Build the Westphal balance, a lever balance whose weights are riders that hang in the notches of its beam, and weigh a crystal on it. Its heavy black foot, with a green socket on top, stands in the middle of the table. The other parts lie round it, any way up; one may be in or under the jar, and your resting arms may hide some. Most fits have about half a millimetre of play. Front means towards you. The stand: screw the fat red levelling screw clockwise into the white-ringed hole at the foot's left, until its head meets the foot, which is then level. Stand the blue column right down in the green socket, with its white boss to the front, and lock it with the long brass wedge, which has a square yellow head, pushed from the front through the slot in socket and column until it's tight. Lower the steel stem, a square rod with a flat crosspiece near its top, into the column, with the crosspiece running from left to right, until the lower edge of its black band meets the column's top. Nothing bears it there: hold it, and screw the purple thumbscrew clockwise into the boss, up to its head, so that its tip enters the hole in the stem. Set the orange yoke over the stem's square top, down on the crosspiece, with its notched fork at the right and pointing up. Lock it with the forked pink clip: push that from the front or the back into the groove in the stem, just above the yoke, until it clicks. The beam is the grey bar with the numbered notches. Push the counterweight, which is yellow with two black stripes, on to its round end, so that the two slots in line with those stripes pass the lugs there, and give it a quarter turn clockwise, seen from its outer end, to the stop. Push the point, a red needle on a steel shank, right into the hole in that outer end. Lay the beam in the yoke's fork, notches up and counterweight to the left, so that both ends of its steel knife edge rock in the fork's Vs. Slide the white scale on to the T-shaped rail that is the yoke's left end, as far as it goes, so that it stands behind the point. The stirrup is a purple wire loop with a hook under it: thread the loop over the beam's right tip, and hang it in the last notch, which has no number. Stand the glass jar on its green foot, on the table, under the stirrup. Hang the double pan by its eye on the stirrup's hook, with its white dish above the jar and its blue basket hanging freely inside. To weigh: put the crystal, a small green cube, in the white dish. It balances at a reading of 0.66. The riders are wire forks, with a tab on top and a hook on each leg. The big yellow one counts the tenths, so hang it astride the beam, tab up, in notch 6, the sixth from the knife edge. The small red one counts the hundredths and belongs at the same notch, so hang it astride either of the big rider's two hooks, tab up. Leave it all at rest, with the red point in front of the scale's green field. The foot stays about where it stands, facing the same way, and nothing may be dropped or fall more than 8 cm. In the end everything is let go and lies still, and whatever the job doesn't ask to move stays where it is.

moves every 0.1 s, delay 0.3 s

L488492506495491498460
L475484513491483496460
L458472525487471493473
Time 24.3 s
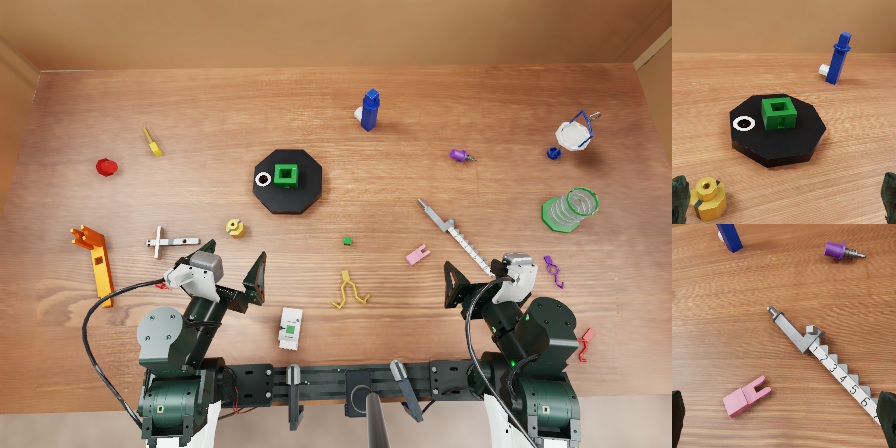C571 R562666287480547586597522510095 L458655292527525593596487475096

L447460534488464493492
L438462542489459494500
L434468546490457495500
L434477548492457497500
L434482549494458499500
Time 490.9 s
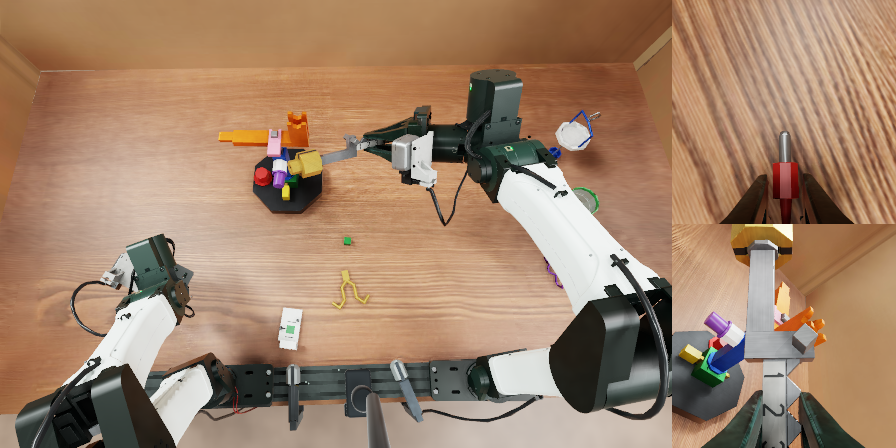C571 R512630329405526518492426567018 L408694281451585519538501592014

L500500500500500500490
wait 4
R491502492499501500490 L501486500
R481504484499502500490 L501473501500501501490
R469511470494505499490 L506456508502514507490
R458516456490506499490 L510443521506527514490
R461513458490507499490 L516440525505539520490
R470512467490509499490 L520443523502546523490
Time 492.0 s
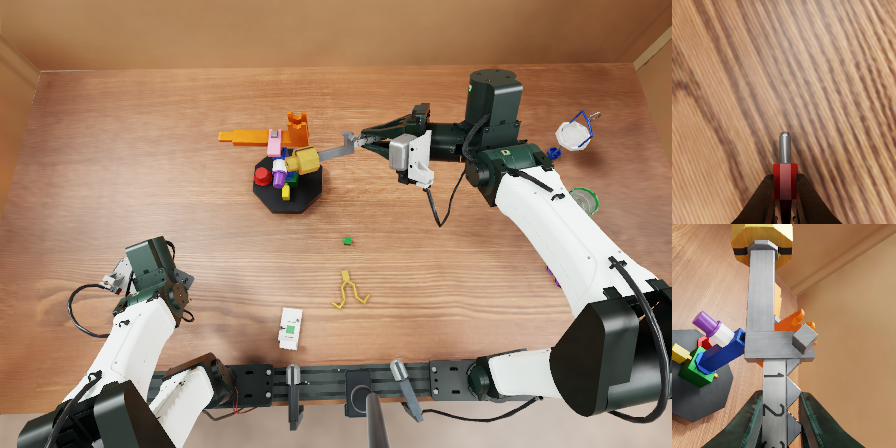C571 R510630328405524520494423563018 L409692277453587516539505592011

R486511484492510498490 L522446519500548525490
R496510495494509497490 L524448516499550526490
R502508501496508498490 L527449516498552526490
R502506500498506498490 L530448517498553526490
R501505497499504498490 L533445519499555526490
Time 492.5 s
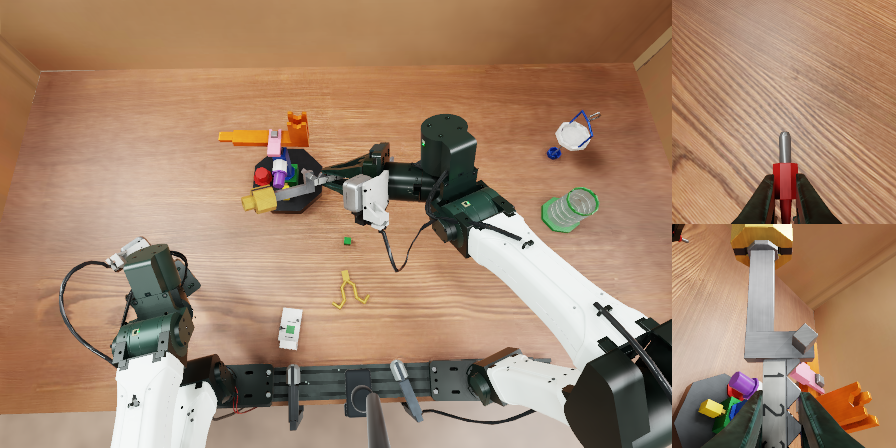C571 R496632314405525519495428569018 L417672284450573546577513563011

R501505496499503499490 L536445518500556526490
R501504496499503499490 L538444517500557526490
R501504496499503499490 L539444516501557526490
R501505496499503499490 L540443516502558525490
R501504496500503499490 L542445514502559525490
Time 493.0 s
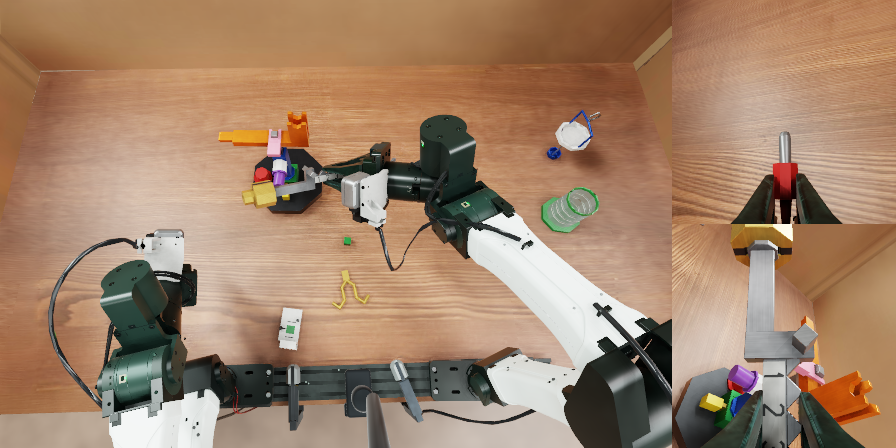C571 R496633316406527522496429570018 L426656288467562571591541506011

R501505496500503498490 L543446513503560524490
R501505496500503498490 L543444513505561524490
R501505496500503498490 L543442513507560524490
R501504495500503499490 L542442512509560524490
R501505495500503499490 L544456512510547519490
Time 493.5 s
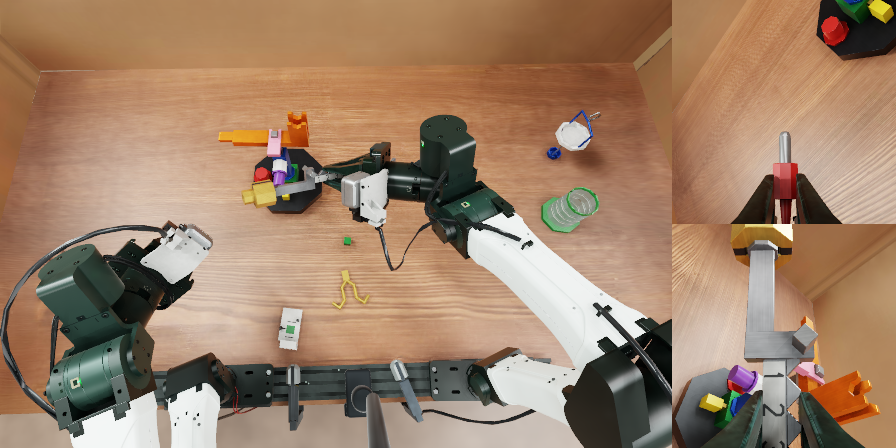C571 R496633316406526522497429570018 L438639292501563578561561449011

R501505495499503498490 L548470513511535513490
R501504496499503498490 L535483506507520507490
R500503496 L516484503506508503490
R500503496 L504485502505502502490
R500502496 L504486501504501501490
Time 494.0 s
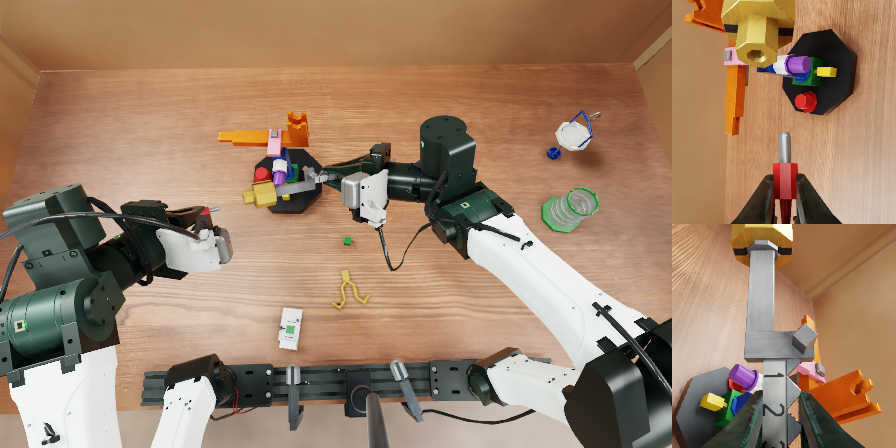C571 R496633316406527522497429570018 L453627297533566568507569428011

R500502496 L504486501504502500490
R500502495 L504486501504502500490
R500502495 L504486501504502500490
R500502495 L504486501504501500490
R500502495 L504486501504501500490
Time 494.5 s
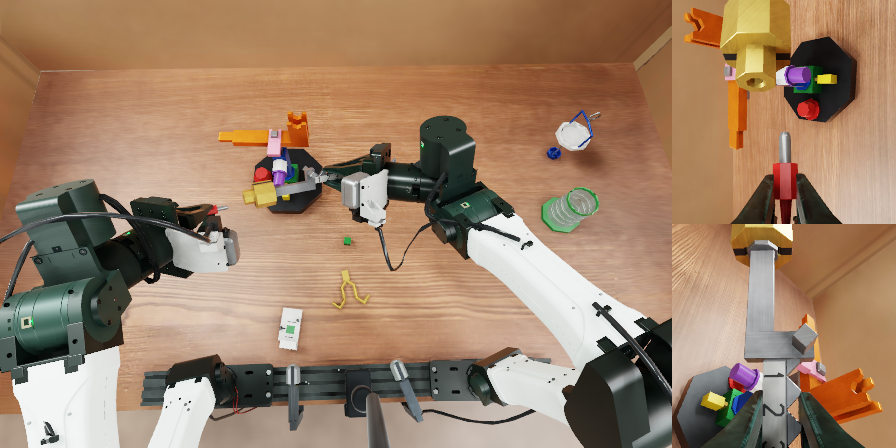C571 R496634316406527522497429571018 L455627298533566567504570429011

R500502495 L504486501504501499490
R500503496 L505486501504502499490
R500504497 L505486500504502499490
R501504499 L505486500504502499490
R501504499 L505486500504502499490
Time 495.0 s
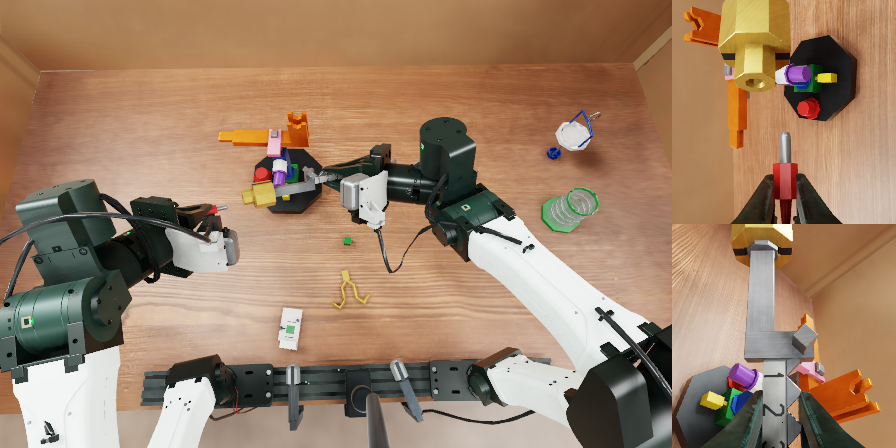C571 R496633315407527524497429570018 L454627298533566567503570429011

R501503499 L505486500504502499490
R500502499 L505486500504502499490
R500502499 L505486500504502499490
R500502499 L505486500504502499490
R500502499 L505487500503502499490
R500502499 L505491500
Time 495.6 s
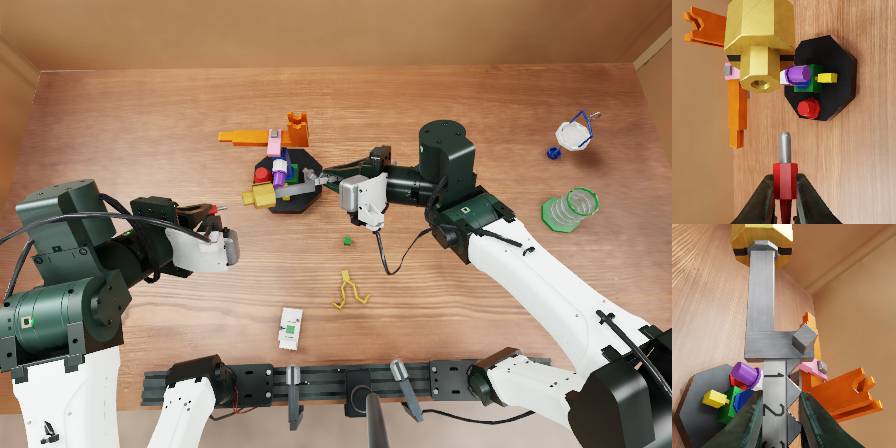C571 R496634315407528524497429570018 L454627298533566567503571429011

R500502499 L504495499
L503498499
L502498499
L502498499
L502498499
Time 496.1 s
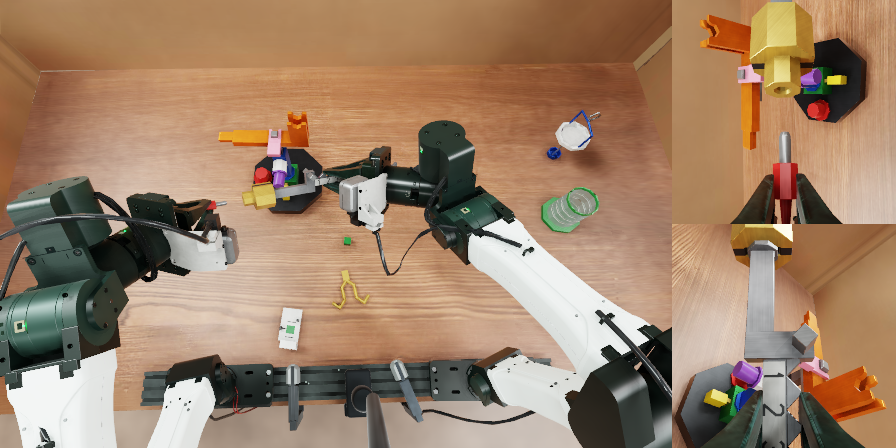C571 R496634315407528525497429571018 L455624298533564569502573431011

L505501501500501498490
L507502502499502497490
L506503503499502497490
L507505503498502497490
L508506503498501497490
L507506502498500497490
L507508502497499498490
L507510502496499498490
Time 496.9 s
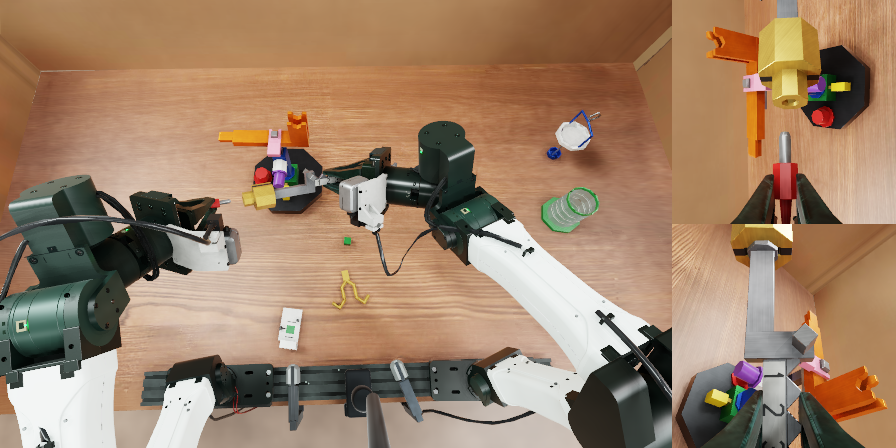C571 R496634315407528525497429571018 L457623299536562569501574433011

L504511501496498499490
L500512501496497499490
L498512500496497499490
L498512500496497499490
L498512500496497499490
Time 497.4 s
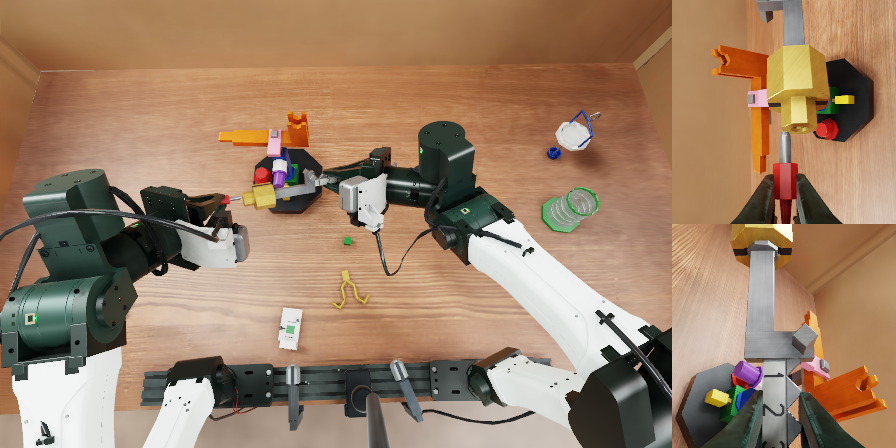C571 R496634315407528525497429571018 L460622300539562568500574433011

L498512499496497499490
L498513499496497500490
L498513499496498500490
L498512499496498500490
L498512499496498500490
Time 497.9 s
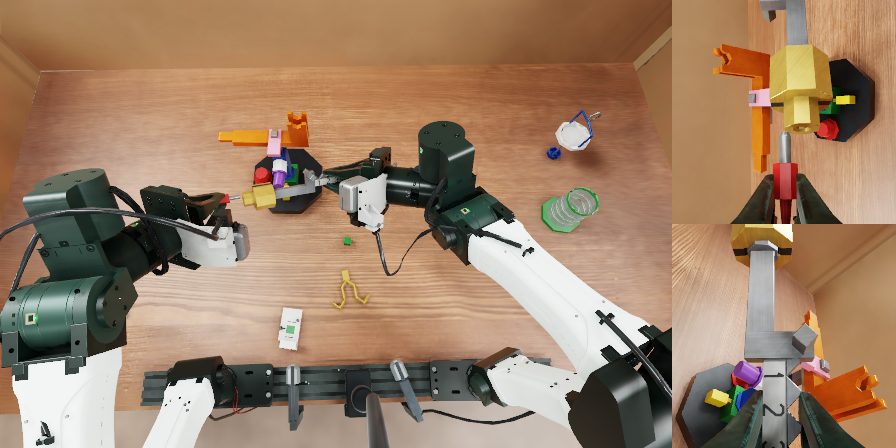C571 R496634315407528525497429571018 L460622300539561569501574433011

L498512499496498500490
L498512499496498500490
L498512499496498500490
L498512499496498500490
L499511500497498499490
L499507500
L500503500
hold
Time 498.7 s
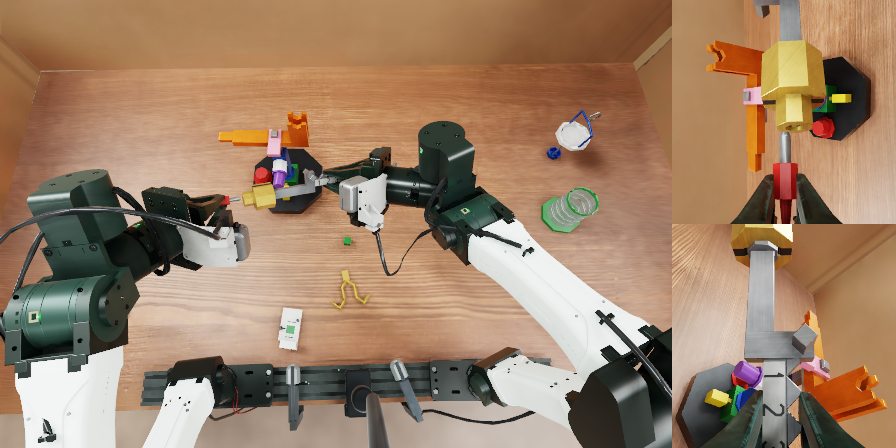C571 R496634315407528525497429571018 L460624300538563568502573432011

hold
hold
L501501501
L502501501
L502501500
L502500500
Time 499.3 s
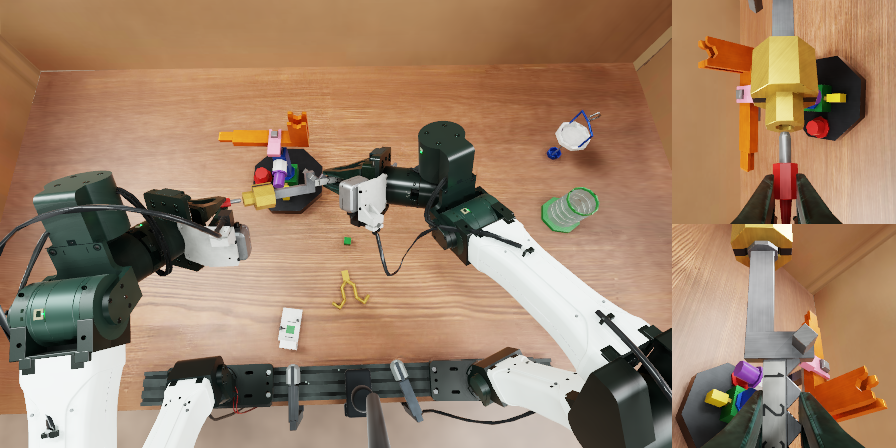C571 R496634315407528525497429571018 L460625300538563567503572431011

L502500500
hold
L502500500
hold
hold
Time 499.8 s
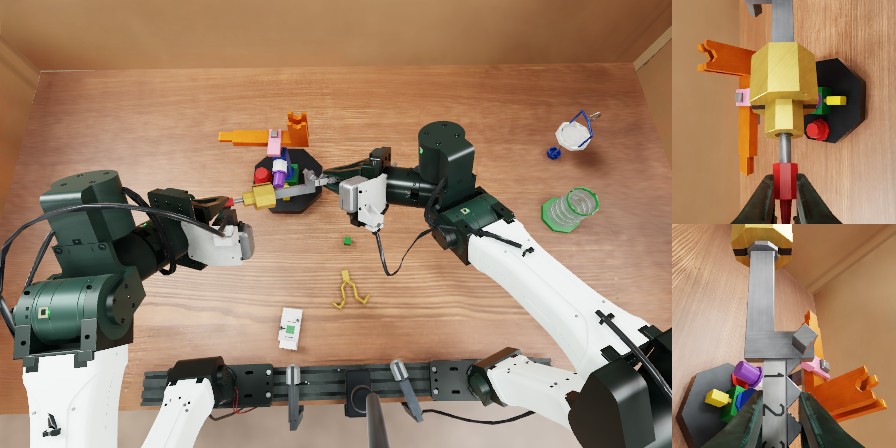C571 R496634315407528525497429571018 L461626300538564567503572431011

hold
hold
L501499500
L502500501
L503501501
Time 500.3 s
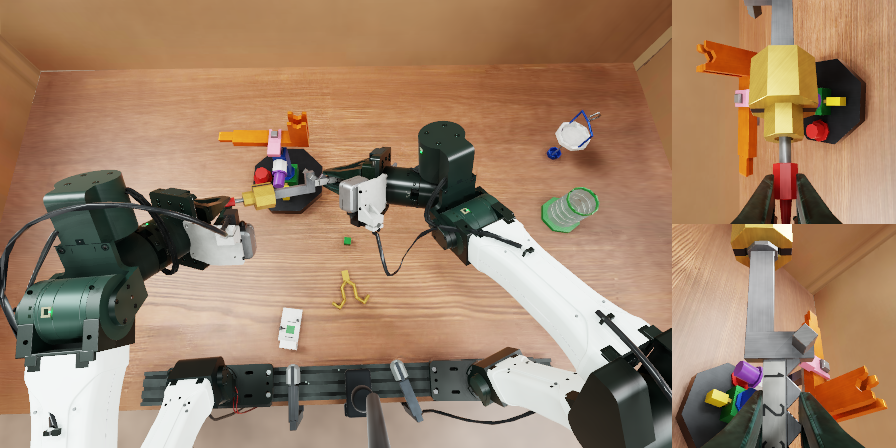C571 R496634315407528525497429571018 L461626300538564567503572430011

L504501501
L505502502
L507502502
L505502501
L505502502
